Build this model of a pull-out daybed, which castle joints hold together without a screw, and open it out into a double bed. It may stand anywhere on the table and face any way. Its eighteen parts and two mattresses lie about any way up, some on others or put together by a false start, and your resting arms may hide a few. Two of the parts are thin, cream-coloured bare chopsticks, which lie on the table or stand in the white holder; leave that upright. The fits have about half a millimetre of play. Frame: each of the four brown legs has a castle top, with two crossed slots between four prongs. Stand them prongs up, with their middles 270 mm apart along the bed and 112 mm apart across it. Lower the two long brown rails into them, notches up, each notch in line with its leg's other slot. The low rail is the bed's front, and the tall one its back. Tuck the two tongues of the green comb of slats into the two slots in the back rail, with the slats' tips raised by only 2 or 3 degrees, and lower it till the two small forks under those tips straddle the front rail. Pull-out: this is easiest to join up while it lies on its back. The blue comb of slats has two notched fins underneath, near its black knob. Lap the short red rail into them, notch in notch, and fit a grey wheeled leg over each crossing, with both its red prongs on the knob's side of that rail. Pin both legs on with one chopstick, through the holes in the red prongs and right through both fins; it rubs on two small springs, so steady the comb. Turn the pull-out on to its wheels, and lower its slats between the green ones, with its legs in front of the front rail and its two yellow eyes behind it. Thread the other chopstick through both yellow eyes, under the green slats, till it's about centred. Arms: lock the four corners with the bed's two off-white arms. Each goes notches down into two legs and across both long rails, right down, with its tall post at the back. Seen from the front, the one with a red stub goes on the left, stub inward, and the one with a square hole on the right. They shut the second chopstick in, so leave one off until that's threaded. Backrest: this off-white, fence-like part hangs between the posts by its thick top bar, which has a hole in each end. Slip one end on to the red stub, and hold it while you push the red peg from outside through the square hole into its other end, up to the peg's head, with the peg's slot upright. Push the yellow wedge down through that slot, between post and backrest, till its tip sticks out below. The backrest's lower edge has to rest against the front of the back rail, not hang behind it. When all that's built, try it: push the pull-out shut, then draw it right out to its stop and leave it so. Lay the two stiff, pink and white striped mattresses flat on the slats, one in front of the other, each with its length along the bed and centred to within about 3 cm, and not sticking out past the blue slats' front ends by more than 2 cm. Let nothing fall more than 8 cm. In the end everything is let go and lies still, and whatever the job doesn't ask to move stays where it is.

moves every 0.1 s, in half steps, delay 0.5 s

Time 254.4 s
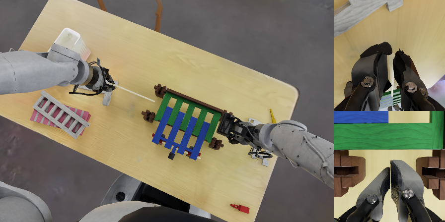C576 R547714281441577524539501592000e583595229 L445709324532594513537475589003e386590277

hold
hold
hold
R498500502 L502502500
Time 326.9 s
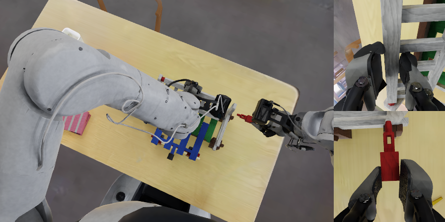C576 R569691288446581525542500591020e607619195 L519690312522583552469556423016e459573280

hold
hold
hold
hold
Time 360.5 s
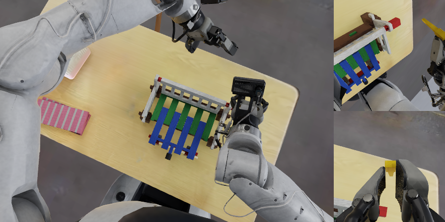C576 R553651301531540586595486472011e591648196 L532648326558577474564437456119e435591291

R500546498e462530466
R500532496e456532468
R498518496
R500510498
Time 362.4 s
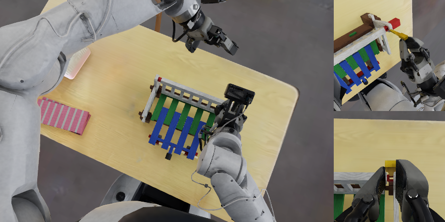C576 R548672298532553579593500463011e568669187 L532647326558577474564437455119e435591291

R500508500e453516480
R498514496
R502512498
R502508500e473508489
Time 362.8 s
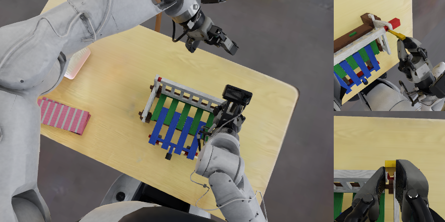C576 R548674298532553579593499463011e562672185 L532647326558577474564437455119e435591291

R502508500e467508488
R500510498
R502508498
hold
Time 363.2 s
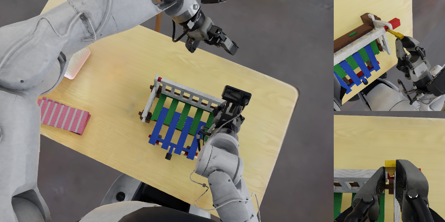C576 R548675298531553579593499463011e556674182 L532647326558577474564437455119e435591291

Re490502498
Re490502498
hold
hold
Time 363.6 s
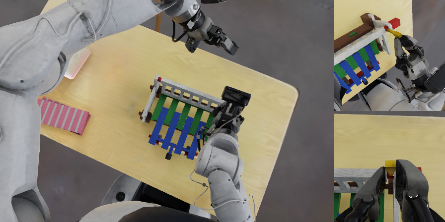C576 R548677298532553579593499463011e553675181 L532647326558577474564437455119e435591291

hold
R500502500
R500506500
R500512500
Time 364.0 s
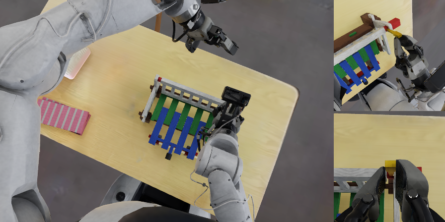C576 R548677298531553579593499463011e552675180 L532647326558577474564437455119e435591291

R500518498
R500518498e485504489
R502518498e483504489
R500512498
R500508498
R498506500
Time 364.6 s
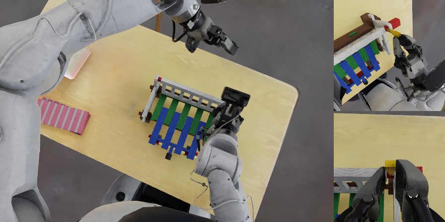C576 R548679298531552579593499463011e551675179 L532647326558577474564437455119e435591291

R500504500
hold
R500504498
R498504498
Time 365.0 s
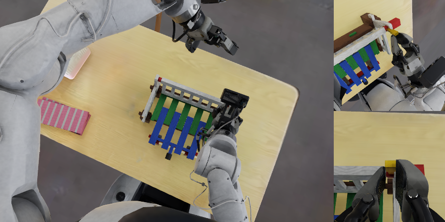C576 R548681298532552579593499463011e549675178 L532647326558577474564437455119e435591291

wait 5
R500502500498500500514
R500502500498500500512
R500502500500500500509
R500496502
R500496502
R500496502
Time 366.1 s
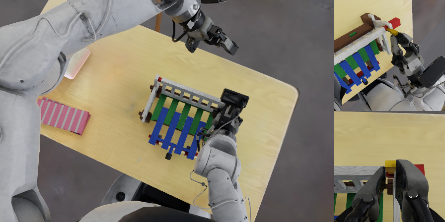C576 R548681298532553579593499463012e549676178 L532647326558577474564437455119e435591291

R500496502
R498492496
R495490488
R489480473
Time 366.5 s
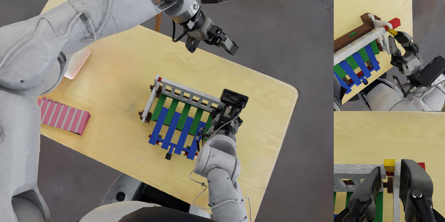C576 R548682298532553579593499463021e549676177 L532647326558577474564437455119e435591291

R484474461
R484476465
R489482473
R495490484e485502487
R498496494e486502493
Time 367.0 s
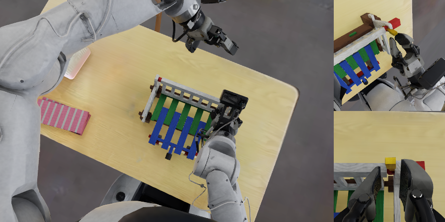C576 R547680295532553579593499463021e549676176 L532647326558577474564437455119e435591291

hold
hold
hold
hold
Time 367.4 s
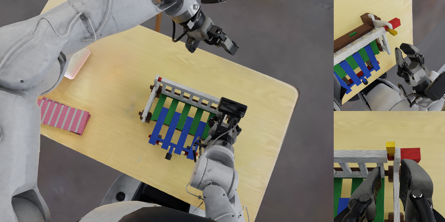C576 R545676290532553579593499463021e548676173 L532647326558577474564437455119e435591291

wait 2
R498480510506494490515
R493464518511488481515
R480430535522478463510
R470406545530470449500
R448396545535462442500
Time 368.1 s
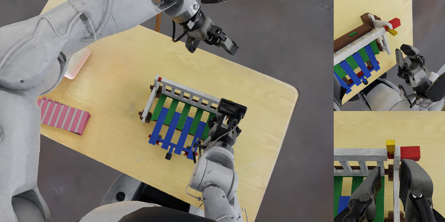C576 R545676290532553579593499463021e548676173 L532647326558577474564437455119e435591291

R436398539535458438500
R417414526533456438500
R409424516531454438500
R396448501527452439500
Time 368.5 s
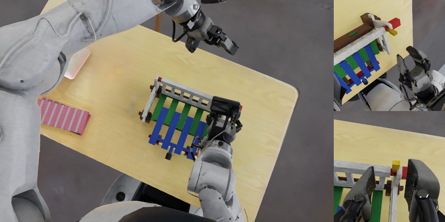C576 R541663296530533589595481475036e553675175 L532647326558577474564437455119e435591291

R393460491527452437500
R389492475523450437500e573458527
R390512465519448439500e569454529
R400544453513448437500
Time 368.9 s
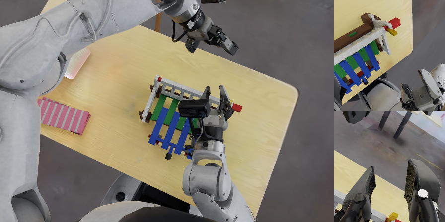C576 R525644301506501600583445495036e565671180 L532647326558577474564437455119e435591291

R411562446509448437500
R435588439503450440500
R453598434499454442500
R477610433493458446500
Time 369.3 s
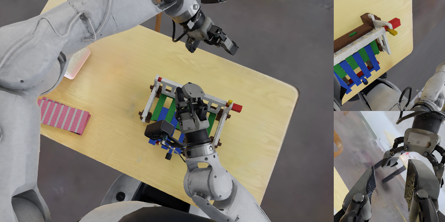C576 R501641297467489594551414508036e578664184 L532647326558577474564437455119e435591291

R491612430492460450500
R517616433488466451500
R531614432484468453500
R547606434482472457500
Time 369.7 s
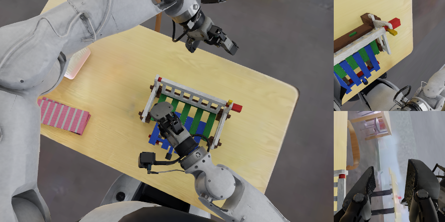C576 R486657284434508575506401516036e589656187 L532647326558577474564437455119e435591291

R557604435480476459500
R567596439480480461500e530454501
R571586441480482465500e526456501
R558562457485488473500
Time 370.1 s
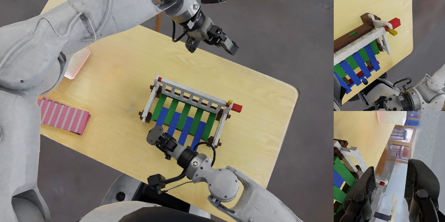C576 R486679269424539553467408521036e596648187 L532647326558577474564437455119e435591291

R543542472489494482500
R521518489496496492500
R512508499
R504502504
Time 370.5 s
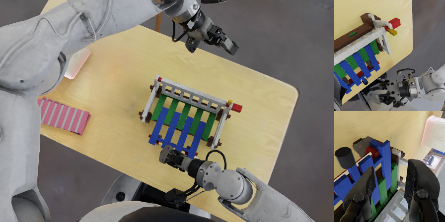C576 R498699255431564533441424525036e601641186 L532647326558577474564437455119e435591291

R504502502
R504502502
hold
hold
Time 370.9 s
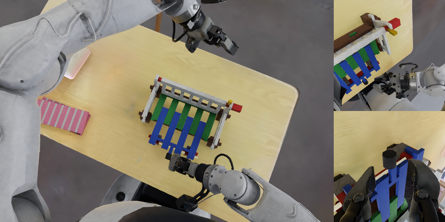C576 R503704251435571527434429526036e603638186 L532647326558577474564437455119e435591291

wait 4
R496506502
R490512504
R478520507
R470528507
R470528507
R474524505
R482516503
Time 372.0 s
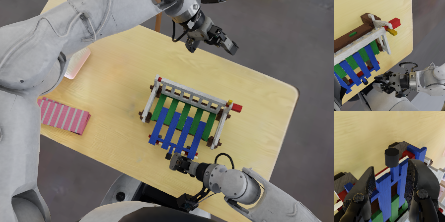C576 R503705252436571528434430527036e602639187 L532647326558577474564437455119e435591291

R488510501
R494504500
R496500500
R496500498500500500464
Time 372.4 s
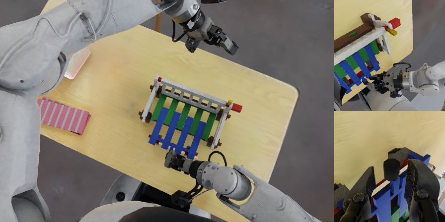C576 R498710254436571528434430526036e599642191 L532647326558577474564437455119e435591291

R496500498500500500464
R498500498500500500477
R498502498498500500480
R498502498498500500480
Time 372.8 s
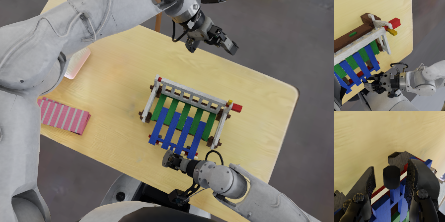C576 R497711254436571527434430527036e598643192 L532647326558577474564437455119e435591291

R500500500500500500480
R500502498
hold
hold
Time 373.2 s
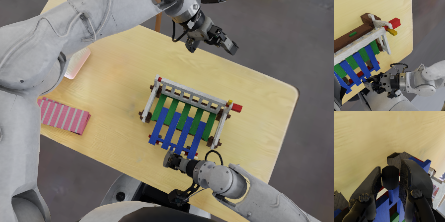C576 R496711255436571528434430526021e598643192 L532647326558577474564437455119e435591291

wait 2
R502500504
R505500512
R511500523
R514502533
R516502537
R518500535
R515500529
R513502527
R511502521
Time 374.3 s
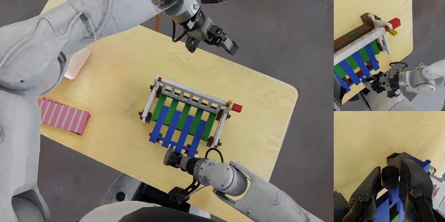C576 R498711259435571527434430526021e598643194 L532647326558577474564437455119e435591291

R509500514
R504500506
R504500506
R504500504
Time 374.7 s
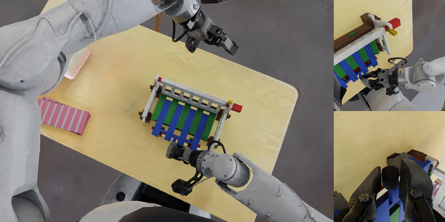C576 R500711263435571527434430526021e597642196 L532647326558577474564437455119e435591291

R504500504
R504500504
R502500504
R502500504
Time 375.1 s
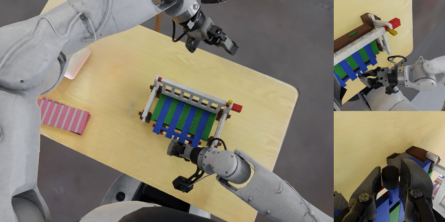C576 R500711265435571527434430526021e597642197 L532647326558577474564437455119e435591291

R504500504
R504500504
R502500504
R502500502
R502502502
R502500502
R504500504
R504500506
R504500506
R504502504
R502502500
R500500496
R495500484
R491500476
R488500469
R486500467
R486500467
R486500467
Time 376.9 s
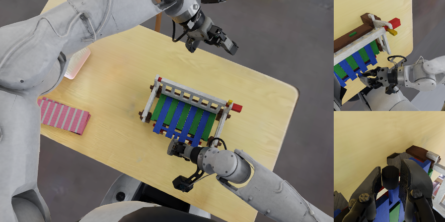C576 R500711264436571528434430526021e597642196 L532647326558577474564437455119e435591291

R486500467
R486500467
R489500471
R489500473
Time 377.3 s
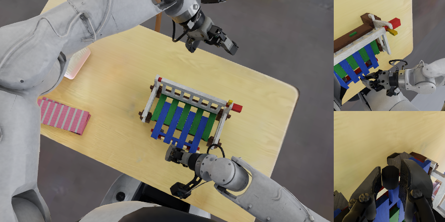C576 R498711258436571528434430526021e598643194 L532647326558577474564437455119e435591291

R491500478
R493500484
R498502490
R498502492
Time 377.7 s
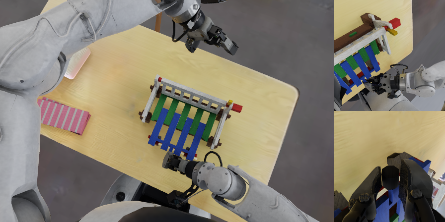C576 R495711252436571528434430526021e598644191 L532647326558577474564437455119e435591291

R500500496
R500500496
hold
hold
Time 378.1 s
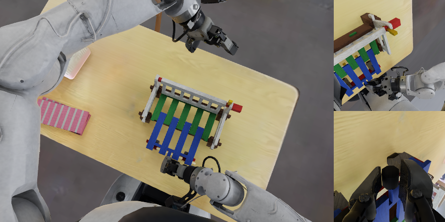C576 R494711250436571528434430526021e598644190 L532647326558577474564437455119e435591291

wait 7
R500500500500500500516
R500500500500500500516
R500500500500500500514
hold
hold
hold
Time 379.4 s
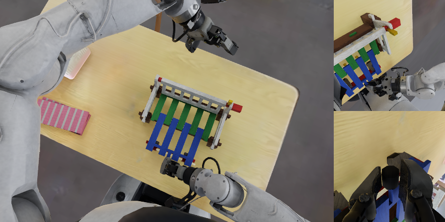C576 R494711249436571528434430526021e598644190 L532647326558577474564437455119e435591291

hold
R504494500
R510488498
R522474493
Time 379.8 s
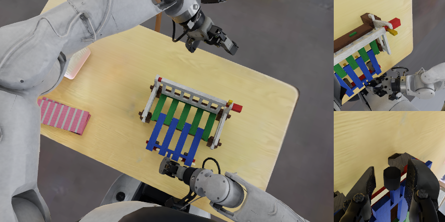C576 R494711249436572527434430527035e599644189 L532647326558577474564437455119e435591291

R531464488
R532466490
R526472495
R514484497
R506494500
hold
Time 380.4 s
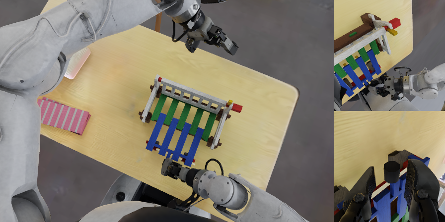C576 R498707247435571527434430527035e601641187 L532647326558577474564437455119e435591291

hold
L484510497498494502496
L466518494498486506500
L427534485499474512500
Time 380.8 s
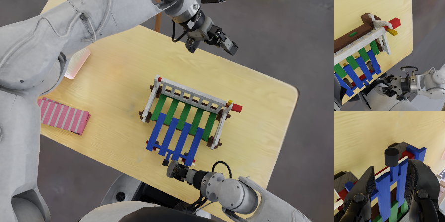C576 R501704246436571527434430527035e603638184 L532647326558577474564437455119e434591291

L405544476497466514500
L385554471495460518500
L382556468497458518500
L380556466497458518500
L380556466495458518500
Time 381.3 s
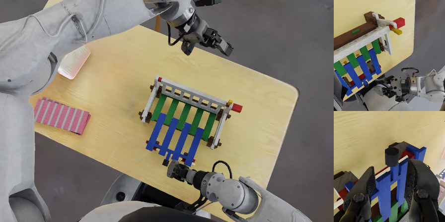C576 R501704246436571527434430527035e603638184 L526651325558579480571440463116e425591291

L380558466495458520500
L380560466495458520500
L382560466495458518500
L382560468495456518500e436504449
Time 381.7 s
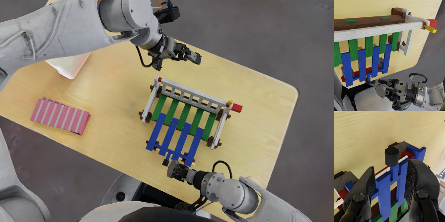C576 R501704246436571527434430527035e603638184 L502662321551586496586449489115e403591286

L382560468495456518500e443500449
L378558470497456520500
L378558470497456520500
L380560466495456520500
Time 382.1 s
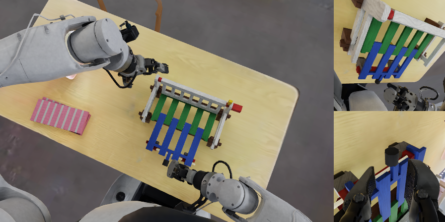C576 R501704246436571527434430527035e603638184 L478673316537592508590462519115e386594277

L380560466493456518500
L380560468495456518500
L378560470495456520500
L380560466495456520500
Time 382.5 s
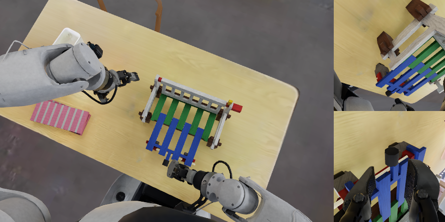C576 R501704246436571527434430527035e603638184 L454685311521597516583474549115e375596267

L378560468495454520500
L376562468495454520500
L381558472495456518500
L385554471495458518500
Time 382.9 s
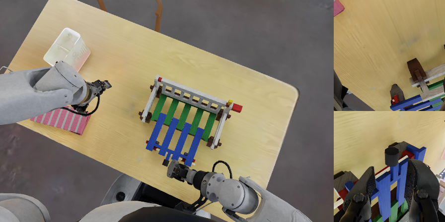C576 R501704246436571527434430527035e603638184 L429696306502599517566486573115e368599258

L413540478497468514500
L439528483496480510500
L472514491498490504500
L488506497
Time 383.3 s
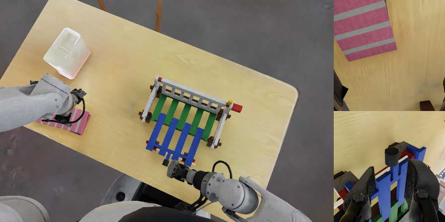C576 R501704246436571527434430527035e603638184 L406708300484598512541495591115e366599253

hold
hold
L496508498
L494516498
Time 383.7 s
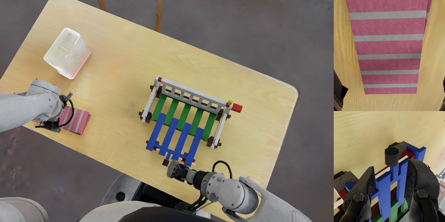C576 R501704246436571527434430527035e603638184 L393714297476597507526499597115e365600253

L490530500
L488540501
L486538499
L488532499
L492522498
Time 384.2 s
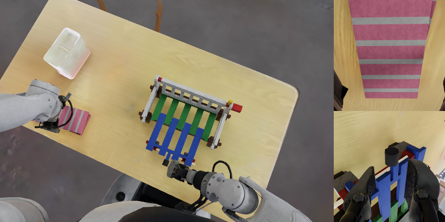C576 R501704246436571527434430527035e603638184 L393715297476597507525499597115e366600254

L494514498
L496506500
hold
L500500500500500502460
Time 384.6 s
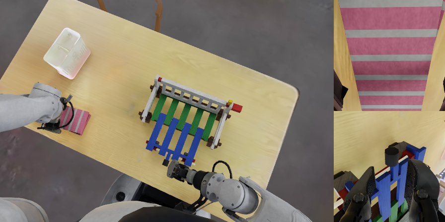C576 R501704246436571527434430527035e603638184 L391722298476597507525499597115e368601257

L500500498500500500460
L500500498500500500460
L500502498500500500460
L502502498500500500460
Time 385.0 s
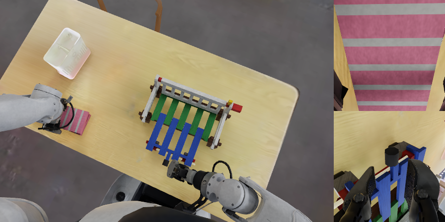C576 R501704246436571527434430527035e603638184 L390724298476597507525499597115e369602259

L500500498500500500460
L500496498
L500492498
L502480498
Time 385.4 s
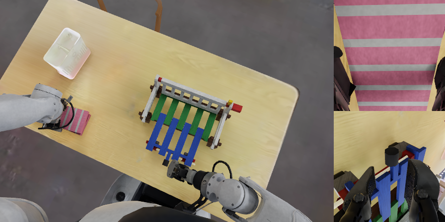C576 R501704246436571527434430527035e603638184 L390724298475597507525499597097e369602258

L502468502
L504458504
L504454504
L506462504
L504472504
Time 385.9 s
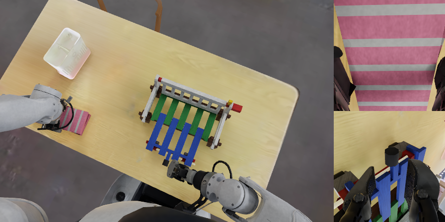C576 R501704246436571527434430527035e603638184 L389722297475596507525500597097e368601257

L502486502
L502494502
hold
hold
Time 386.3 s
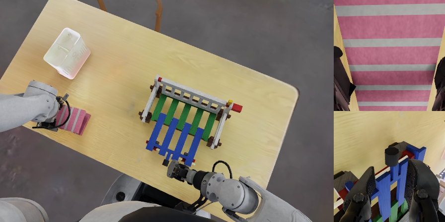C576 R501704246436571527434430527035e603638184 L390715297475596507525500597097e365600252

L502480502
L502460502
L502422504
L504394504
